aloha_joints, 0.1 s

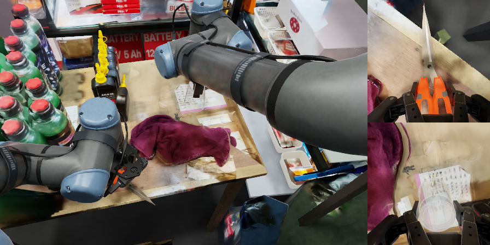R joints -66 -125 -84 -61 90 -62, 682 -153 80, 0 0 -100, 100 -9 0, 60. L joints -100 -105 -129 -37 90 126, 411 101 12, 0 0 -100, -68 73 0, 53. Camera 76 -5 752, 57 -11 -81, -11 -99 6
[-1.743, -1.827, -2.251, -0.640, 1.567, 2.203, 0.60, -1.159, -2.173, -1.468, -1.072, 1.576, -1.086, 0.68]

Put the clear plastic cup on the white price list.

[-1.744, -1.819, -2.248, -0.651, 1.567, 2.202, 0.14, -1.160, -2.168, -1.466, -1.079, 1.576, -1.086, 0.69]
